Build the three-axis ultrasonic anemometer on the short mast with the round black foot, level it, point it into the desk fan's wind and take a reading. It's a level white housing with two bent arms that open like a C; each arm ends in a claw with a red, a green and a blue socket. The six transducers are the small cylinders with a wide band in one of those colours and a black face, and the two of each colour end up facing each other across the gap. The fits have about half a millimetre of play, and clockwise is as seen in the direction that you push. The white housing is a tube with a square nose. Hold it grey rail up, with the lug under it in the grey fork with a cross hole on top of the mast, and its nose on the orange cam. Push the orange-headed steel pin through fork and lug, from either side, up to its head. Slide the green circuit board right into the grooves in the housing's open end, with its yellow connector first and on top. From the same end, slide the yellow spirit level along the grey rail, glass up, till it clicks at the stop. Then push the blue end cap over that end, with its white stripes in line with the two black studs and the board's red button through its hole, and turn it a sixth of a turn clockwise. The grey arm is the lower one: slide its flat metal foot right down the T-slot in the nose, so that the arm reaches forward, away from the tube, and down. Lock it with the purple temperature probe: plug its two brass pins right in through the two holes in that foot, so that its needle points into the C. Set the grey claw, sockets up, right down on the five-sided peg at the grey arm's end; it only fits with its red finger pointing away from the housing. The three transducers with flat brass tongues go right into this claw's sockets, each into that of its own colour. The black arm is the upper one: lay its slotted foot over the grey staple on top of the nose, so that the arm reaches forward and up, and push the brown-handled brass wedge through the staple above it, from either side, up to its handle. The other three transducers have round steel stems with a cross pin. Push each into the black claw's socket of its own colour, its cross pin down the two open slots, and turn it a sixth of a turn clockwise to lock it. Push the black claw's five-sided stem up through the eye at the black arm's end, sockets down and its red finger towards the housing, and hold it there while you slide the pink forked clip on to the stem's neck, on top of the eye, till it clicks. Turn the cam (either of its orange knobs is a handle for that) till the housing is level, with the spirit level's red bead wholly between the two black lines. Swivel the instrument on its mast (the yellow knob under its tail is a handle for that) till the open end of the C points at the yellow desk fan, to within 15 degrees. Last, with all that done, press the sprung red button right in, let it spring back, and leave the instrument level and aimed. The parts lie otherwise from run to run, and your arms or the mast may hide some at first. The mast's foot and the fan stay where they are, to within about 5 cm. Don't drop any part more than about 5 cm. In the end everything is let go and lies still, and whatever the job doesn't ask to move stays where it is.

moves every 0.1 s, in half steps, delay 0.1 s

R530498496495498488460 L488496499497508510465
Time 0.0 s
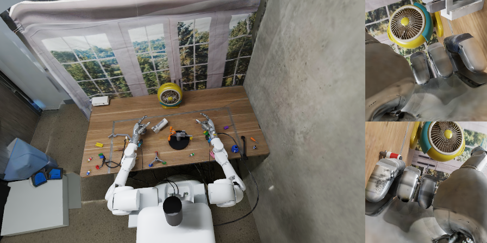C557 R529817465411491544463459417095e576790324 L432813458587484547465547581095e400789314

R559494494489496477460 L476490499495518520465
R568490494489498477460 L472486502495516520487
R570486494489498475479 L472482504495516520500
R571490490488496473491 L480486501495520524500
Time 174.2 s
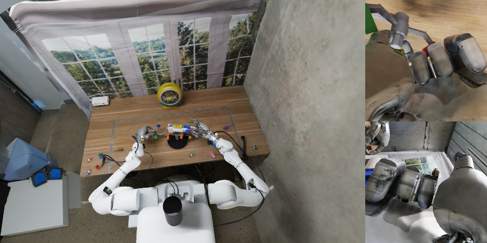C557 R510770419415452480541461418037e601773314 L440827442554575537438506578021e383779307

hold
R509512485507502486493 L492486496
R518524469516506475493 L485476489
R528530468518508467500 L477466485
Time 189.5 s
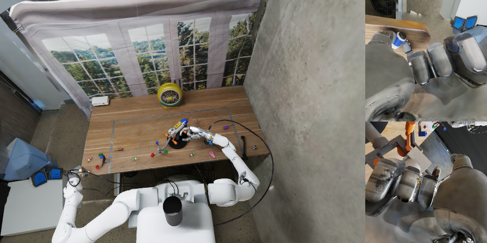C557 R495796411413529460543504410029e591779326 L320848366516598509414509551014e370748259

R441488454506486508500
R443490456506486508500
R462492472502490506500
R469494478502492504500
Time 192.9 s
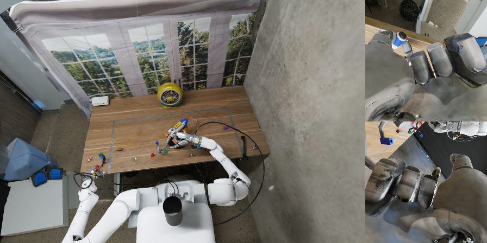C557 R475793395419524447557513419029e582785328 L353843362535592516412526540014e378750245

L563480526502478468490
L564478532498480470490
L564478534494480470490
L536480528499488484490
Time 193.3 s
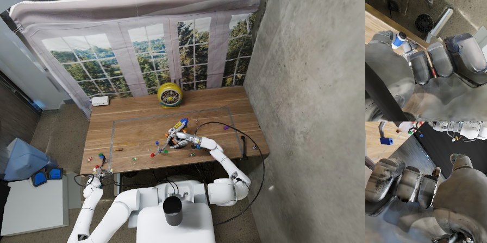C557 R475793395419524447557513419029e582785328 L367842365553582520416548524014e381757247

L536476532497490484490
L548480529489484477490
L538480530493490484490
L538474538493492486490
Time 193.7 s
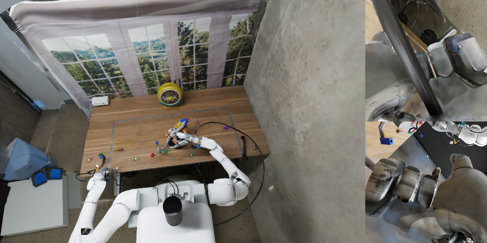C557 R475793395419524447557513419029e582785328 L377840368563575521422562513014e380763254

L548476535485488481490
L540476534491492485490
L539472542491494485490
L542476539481492485490
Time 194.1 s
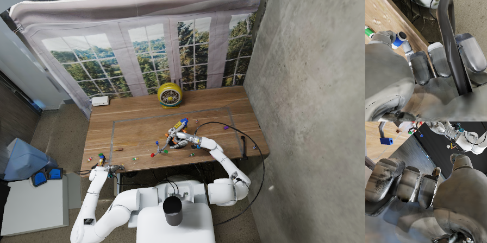C557 R475793395419524447557513419029e582785328 L388837373571568518431572503014e377766266

L528476536481490489490e426410598
L535470542475490488490e435410618
L545468547471492486490e448414635
L537470548475494488490e458412626
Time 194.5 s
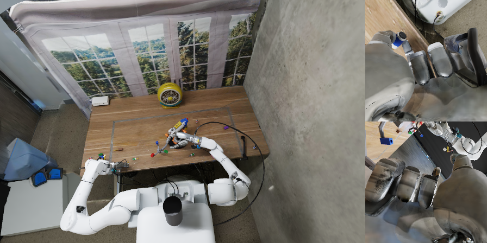C557 R475793395419524447557513419029e582785328 L398835376578561512440579492014e367755280

L531468552476494493490e470402628
L529474550476498497490
L529480544478500497490
L547472549478502493490
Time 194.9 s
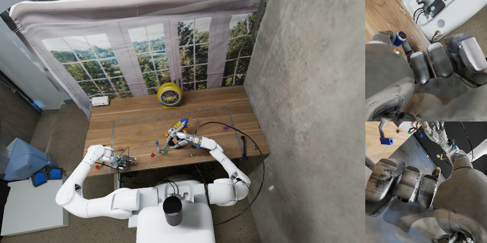C557 R475793395419524447557513419029e582785328 L407831382583556504447581476014e362742302

L564464560479504491490e516486629
L570460562476504493490e521462642
L553464551480504497490e519458615
L555460551480504499490e527456618
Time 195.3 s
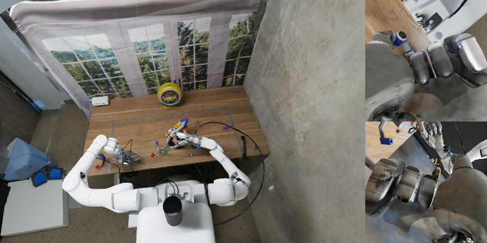C557 R475793395419524447557513419029e582785328 L417829387586551497452581466014e365742318

L559458554480504501490e537450622
L563458556480506503490e545442623
L537470542488504505490
L532472538494500506490
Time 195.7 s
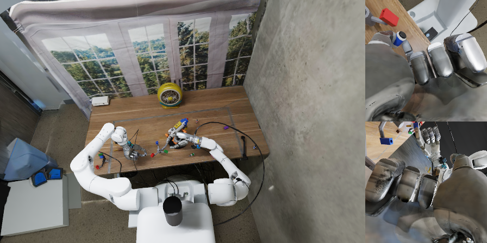C557 R475793395419524447557513419029e582785328 L430823394587547487452576456014e371735337

L542474533492498506490
L558468536492498506490
L534476530496500506490
L529478524498494506490
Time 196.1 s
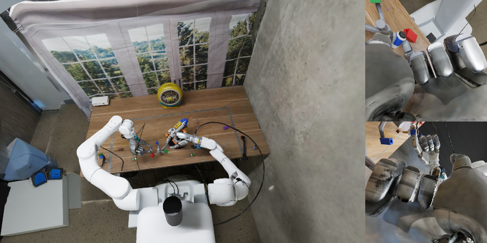C557 R475793395419524447557513419029e582785328 L440818399586548485451572451014e377726349

L539476518498490504490e519452521
L541474517500490502490
L533478514500492502490
L525484512500494502490e515462513
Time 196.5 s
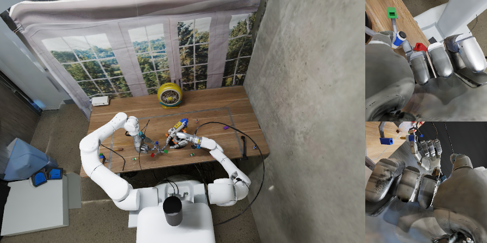C557 R475793395419524447557513419029e582785328 L448814402587549489454570446013e382719354

L517488509e515462513
L503496514
L497502518
L497506518
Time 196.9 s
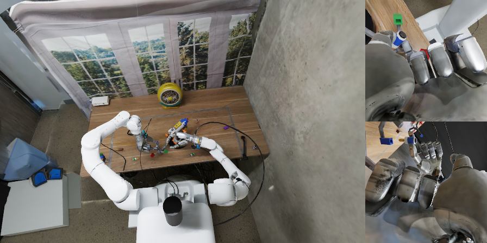C557 R475793395419524446557513419029e582785328 L450814403587549491454570445013e384714356

L499506516e519480513
L499506516e523474515
L493506518
L493504516
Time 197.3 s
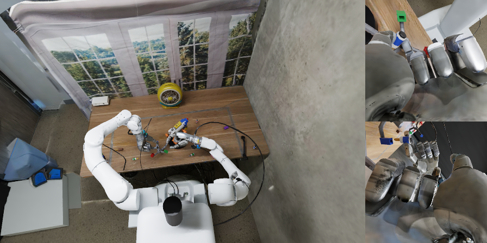C557 R475793395419524446557513419029e582785328 L450816405587549491455570445013e388712359

L500498508
L502496504e506486502
L502496504e506484502
L498496506
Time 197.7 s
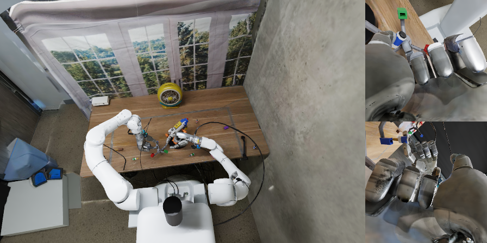C557 R475793395419524446557513419029e582785328 L450816406587549490455570444013e389712360

L498496508
L502496506
hold
hold
